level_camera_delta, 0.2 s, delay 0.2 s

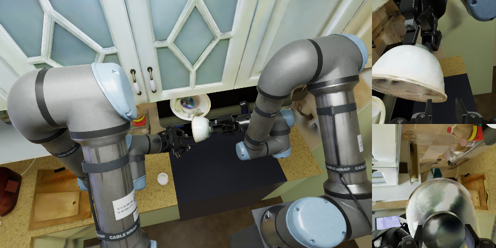R 117 783 477, -95 32 5, 32 95 -2, 54. L 21 806 417, 79 52 32, 21 26 -94, 32. Camera 1561, 0 85 53, 100 0 0

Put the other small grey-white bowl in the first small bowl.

R500500500500500500460 L515511506500499501499
